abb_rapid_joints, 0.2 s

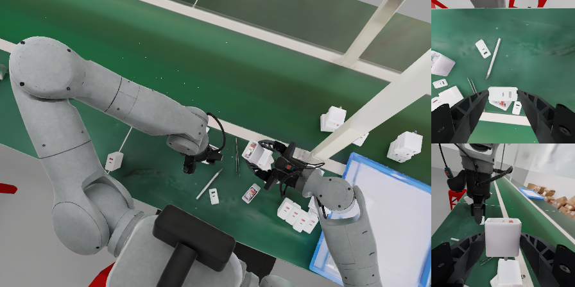R joints -80 -32 69 -125 32 18 48, 330 -29 200, 16 89 -42, 98 -9 19, 56. L joints 138 52 -124 -133 -4 -4 -46, 264 117 111, 2 -7 -100, -14 99 -8, 49. Camera 79 -28 1014, 26 14 -95, 46 -89 0
T_ROB_R: MoveAbsJ [-80.4,-31.9,68.8,-125.1,32.4,18.0,47.7], vmax, fine, tool0;
T_ROB_R: g_MoveTo 55.6;
T_ROB_L: MoveAbsJ [137.6,51.9,-123.9,-133.1,-3.9,-4.2,-46.0], vmax, fine, tool0;
T_ROB_L: g_MoveTo 49.3;

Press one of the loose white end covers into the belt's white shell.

T_ROB_R: g_MoveTo 15.3;
T_ROB_L: MoveAbsJ [135.0,49.5,-126.7,-132.9,5.1,-17.6,-44.2], vmax, fine, tool0;
T_ROB_L: g_MoveTo 38.8;
